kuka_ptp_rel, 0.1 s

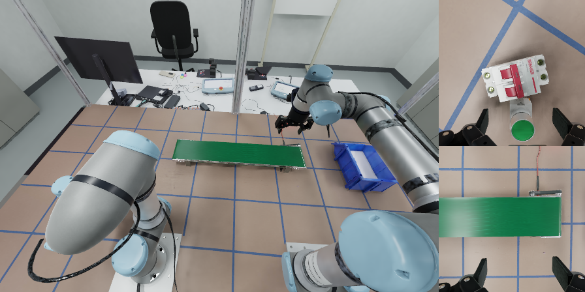R joints 92 -90 91 -98 -91 2, 518 -223 329, 10 -1 -100, 1 -100 1, 88. L joints -10 -82 -148 -39 89 48, 183 636 30, 0 0 -100, 52 -85 0, 89. Camera -69 71 933, 62 3 -78, 7 -100 2

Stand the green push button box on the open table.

L: PTP_REL {A1 -0.06, A2 -0.17, A3 -0.10, A4 0.28, A5 0.00, A6 -0.06}
